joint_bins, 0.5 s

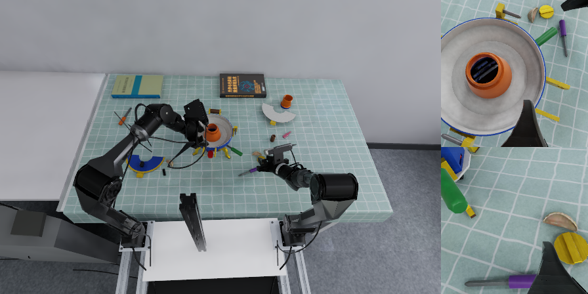R joints 1 87 -15 -40 -32 30, 294 -217 70, 70 34 -63, 33 -93 -13, 35. L joints -31 89 -81 -26 62 53, 297 43 240, 17 -53 -83, -96 -27 -2, 58. Camera -194 -8 968, 52 -2 -85, -1 -100 2

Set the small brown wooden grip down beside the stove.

121 170 119 183 90 80 93 128 128 128 128 128 128 148
